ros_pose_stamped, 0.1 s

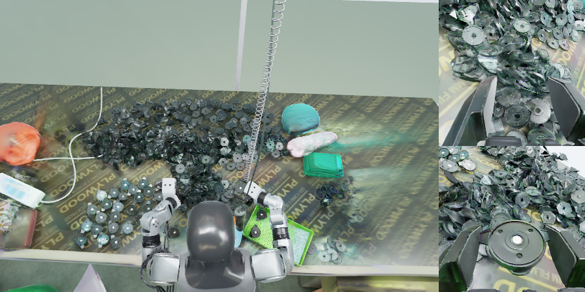R 334 -94 119, 56 76 -32, 83 -52 21, 60. L 334 124 123, 79 -36 -49, -21 -92 32, 49. Camera -143 1 1114, 57 -2 -82, -2 -100 1
right_pose: {position: {x: 0.3338, y: -0.0935, z: 0.1186}, orientation: {x: -0.680, y: -0.447, z: -0.546, w: 0.201}}
right_gripper: {position: 0.0605}
left_pose: {position: {x: 0.3340, y: 0.1243, z: 0.1229}, orientation: {x: 0.864, y: -0.018, z: 0.463, w: 0.198}}
left_gripper: {position: 0.0491}

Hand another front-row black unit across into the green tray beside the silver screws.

right_pose: {position: {x: 0.2892, y: -0.1249, z: 0.1184}, orientation: {x: -0.735, y: -0.389, z: -0.504, w: 0.231}}
right_gripper: {position: 0.0195}
left_pose: {position: {x: 0.3086, y: 0.2083, z: 0.1129}, orientation: {x: 0.884, y: 0.058, z: 0.450, w: 0.109}}
